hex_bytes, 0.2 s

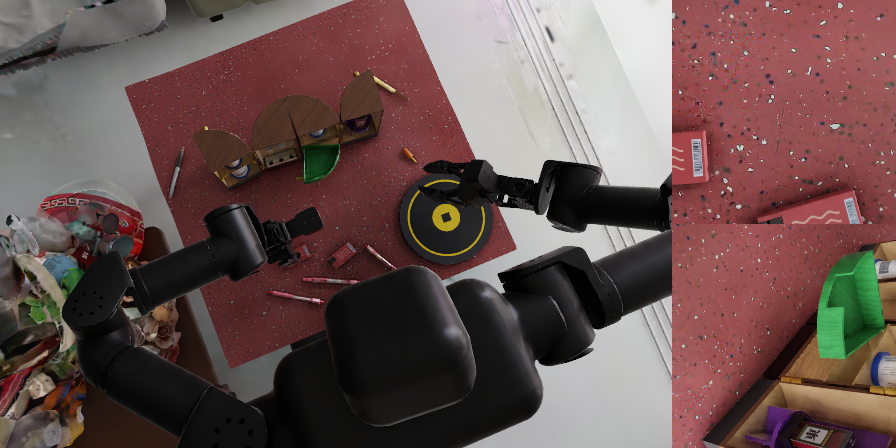R 207 1206 266, -78 57 25, 30 0 95, 39. L -112 1266 123, 18 98 8, 41 0 -91, 53. Camera 1349, 0 99 13, 100 0 0

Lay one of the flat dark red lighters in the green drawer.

8008008008008008009657BD87482F81A7DF79F6EC
